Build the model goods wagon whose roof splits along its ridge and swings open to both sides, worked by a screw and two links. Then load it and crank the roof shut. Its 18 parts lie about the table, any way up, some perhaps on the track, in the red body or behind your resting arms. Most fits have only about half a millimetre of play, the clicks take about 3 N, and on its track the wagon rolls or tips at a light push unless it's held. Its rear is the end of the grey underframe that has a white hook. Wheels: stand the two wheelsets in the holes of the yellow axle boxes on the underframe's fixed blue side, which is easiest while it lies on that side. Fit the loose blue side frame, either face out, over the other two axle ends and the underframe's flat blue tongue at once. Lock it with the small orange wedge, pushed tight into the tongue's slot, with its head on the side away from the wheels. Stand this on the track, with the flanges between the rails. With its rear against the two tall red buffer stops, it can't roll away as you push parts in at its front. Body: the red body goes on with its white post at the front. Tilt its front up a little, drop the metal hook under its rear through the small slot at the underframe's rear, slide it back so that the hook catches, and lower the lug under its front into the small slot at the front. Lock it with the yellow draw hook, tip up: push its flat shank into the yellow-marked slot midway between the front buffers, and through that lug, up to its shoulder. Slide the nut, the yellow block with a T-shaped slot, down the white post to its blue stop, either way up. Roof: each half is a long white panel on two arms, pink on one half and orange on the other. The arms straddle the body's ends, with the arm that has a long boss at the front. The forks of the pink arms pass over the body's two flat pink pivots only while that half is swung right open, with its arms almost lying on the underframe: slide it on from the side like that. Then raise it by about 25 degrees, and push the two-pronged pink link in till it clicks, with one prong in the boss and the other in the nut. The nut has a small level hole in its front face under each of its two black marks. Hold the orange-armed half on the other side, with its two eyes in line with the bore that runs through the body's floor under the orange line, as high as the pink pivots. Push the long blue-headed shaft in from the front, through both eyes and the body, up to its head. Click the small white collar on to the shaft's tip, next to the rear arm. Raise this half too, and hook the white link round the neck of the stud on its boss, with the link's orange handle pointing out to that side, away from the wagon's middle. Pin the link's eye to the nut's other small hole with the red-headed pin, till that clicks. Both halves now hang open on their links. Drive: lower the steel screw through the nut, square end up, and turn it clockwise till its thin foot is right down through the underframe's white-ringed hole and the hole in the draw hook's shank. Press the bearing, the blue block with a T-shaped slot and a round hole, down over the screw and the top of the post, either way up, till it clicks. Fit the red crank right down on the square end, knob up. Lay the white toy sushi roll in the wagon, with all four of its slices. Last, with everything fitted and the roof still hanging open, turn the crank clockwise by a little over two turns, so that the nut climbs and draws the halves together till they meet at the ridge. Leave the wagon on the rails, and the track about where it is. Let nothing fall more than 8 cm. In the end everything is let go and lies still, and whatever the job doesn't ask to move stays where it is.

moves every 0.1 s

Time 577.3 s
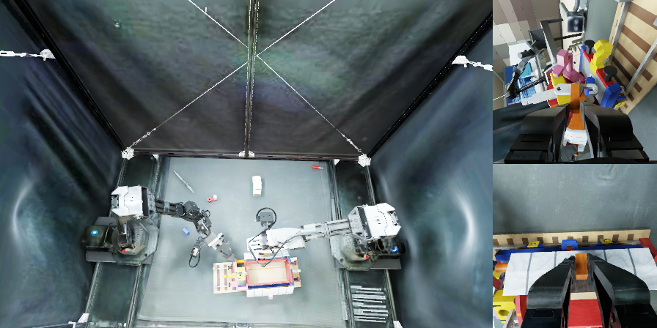C564 R528773297496600501600504505012 L494778284561530427506406466010

R501492496505499502490 L502497501
R501493497503499502490 L502497501
R501494498 L502497501
R501497499500500500490 L502497501
R502499500 L501497500
R502499499 L502497501
L502497501
R502500499 L501497500
R502500499 L501497500
L501498500
R502500499 L502498501
L501498500
L502498501
R502499499 L501498500
L501498500
L501498500
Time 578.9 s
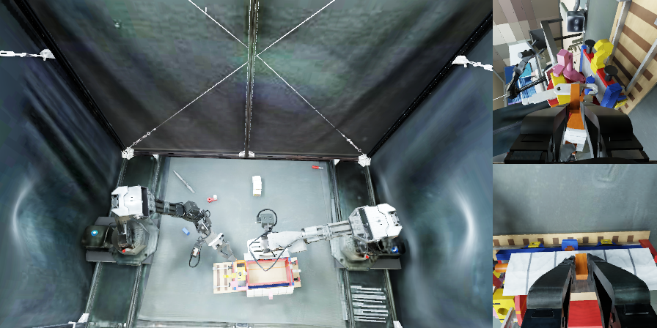C564 R528772296495600504600505505012 L494778284561530427506406466010

L502497500
R502499500 L501498501
L501498500
L501497500
L501497500
L500497499504498500490
L499497498509495500490
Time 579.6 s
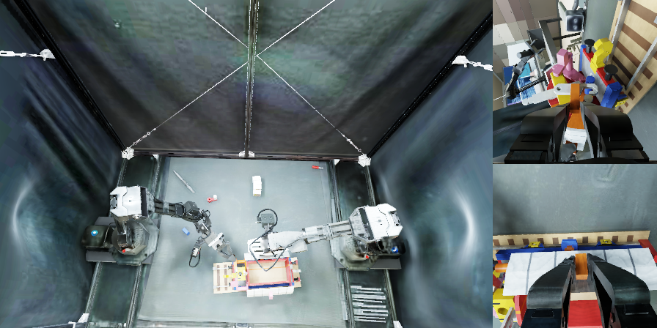C564 R528772296495600504600505505012 L494778284562532429506407463010

L500496498511496500490
L502495500512497500490
L502497502512498501490
L501497502513498501490
L501497502513499501490
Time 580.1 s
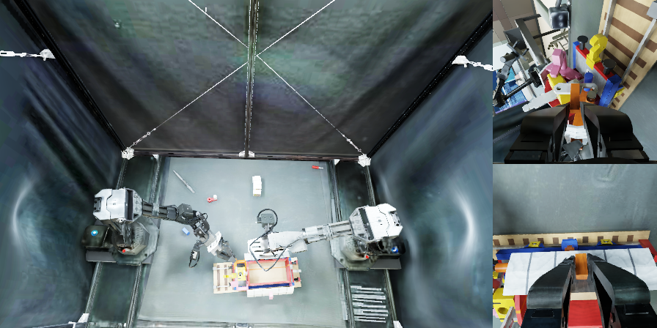C564 R528772296495600504600505505012 L494776283564545438507416447010

L501497502514499501490
L502498503509499500490
L502498503505499499490
L501501503501500500490
L500503503
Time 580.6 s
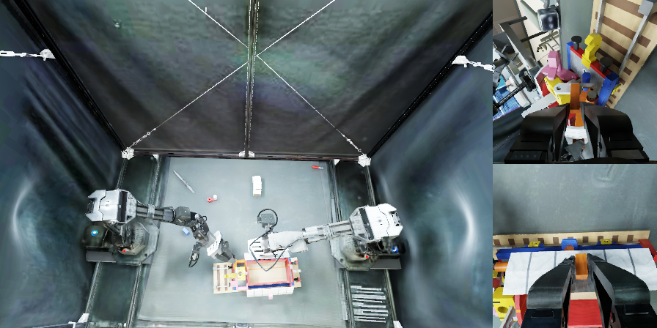C564 R528772296495600504600505505012 L494776282563551442508421439010

L500503504
L500502503
L500504503
L501503504
L501503504
L500503503
L500504504
L500503504
L501504504
L501504504
L501503504
L501504504
L500504504
L500503504
L500504504
L500507505501499502490
L501510508501498502490
L501510508501498502490
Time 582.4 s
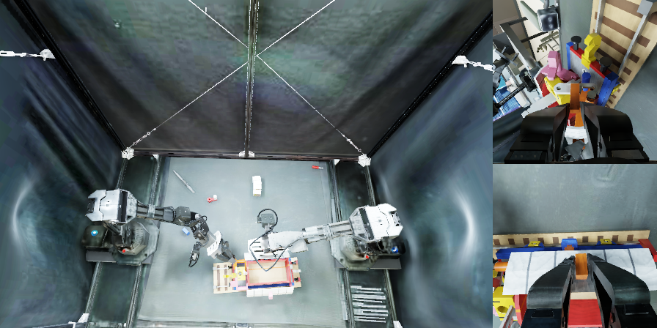C564 R528772296495600504600505505012 L494776282563551442507421439010

L500510508
L500510508502499502490
L500506509
L500503510503498501490
L501500508
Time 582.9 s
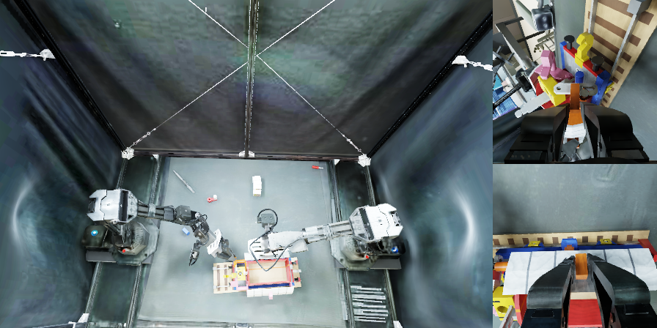C564 R528772296495600504600505505012 L494777284563553443509423437010

L501500505
L500503503
L500504501500500500490
L501504502
L501504502
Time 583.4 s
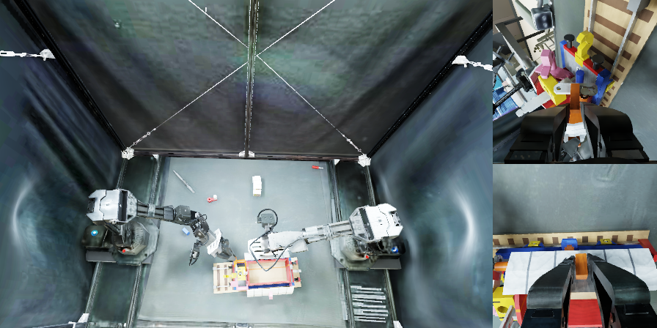C564 R528772296495600504600505505012 L494777284563553444508423437010

L500505502
L500505502
L500505502
L500505502
L500505502
L500505502
L500505502
L500505503
L500504503
L500504503
L500503502
L500503502
L500504503
L501500503503499500490
L501496502506499500490
L501494502508499500490
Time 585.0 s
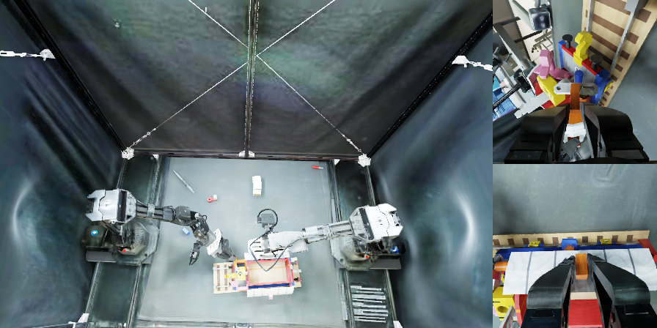C564 R528772296495600504600505505012 L494777284563555446509425435010

L501493501508499499490
L502493502508499499490
L502493502509499500490
L501496502506500500490
L502496502504500499490
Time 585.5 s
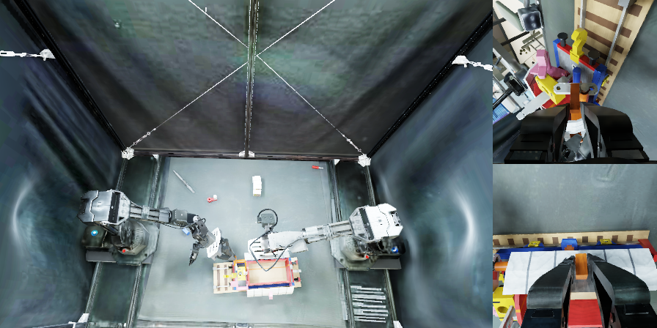C564 R528772296495600504600505505012 L494776284564560452510432428010

L501499501
L500503502501500500490
L500503503
L500502502
L500502502
L500503502
L500502502
L500503502
L501502503
L500503502
L500502502
L500502502
L500502503
L500502502
L500502503
L500502502
L500503502
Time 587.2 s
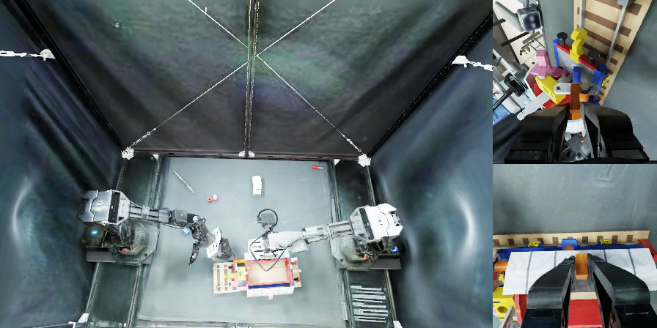C564 R528772296495600504600505505012 L494776284564560452509432427010

R501502501498500499490 L501500501
R501504503496500499490 L502496500501500499490
R501506503495500498490 L503497499
R502507502495500498490 L503496498
R502508501495500498490 L503496498
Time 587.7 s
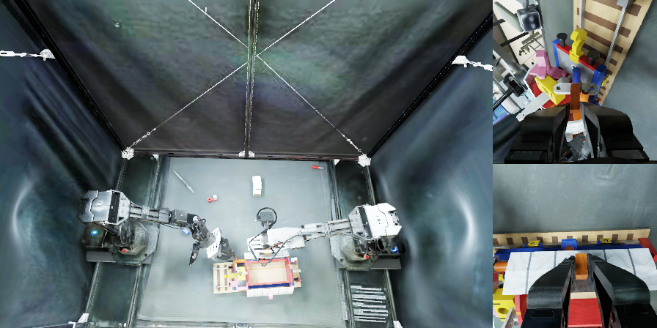C564 R528773297496600499600504505012 L494776284563561452510432427010

R502507502495500498490 L503496499
R502507503496501498490 L503496498
R502506502496500499490 L503495498
R502506502495500499490 L503495498
R502506502495500499490 L503495498
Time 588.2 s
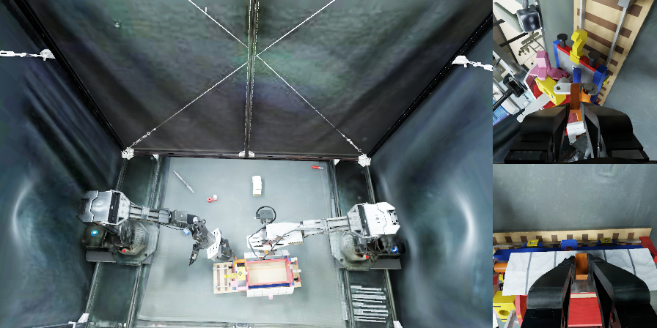C564 R528775299497600492600504505012 L494776284563561452510433427010

R502506502495501498490 L502498500501499499490
R502506502496501498490 L501501500501500500490
R502504501497500499490 L501501500
R502504501
R502503500
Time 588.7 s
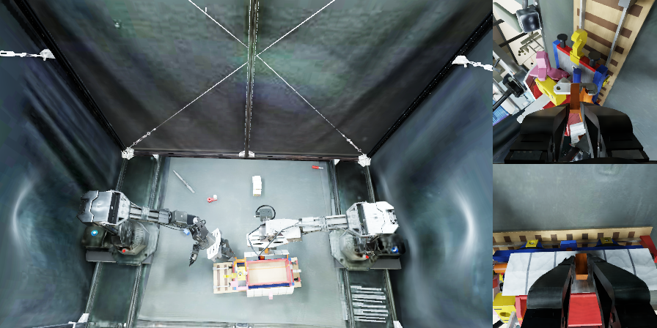C564 R528776299497599488600503505012 L494776283563561453510433426010

R501500500
R500497499500500500490
R500498499
R500498499
R500498498
R500498499
R500498499
R500498499
R500498499
R499498499
R499498499
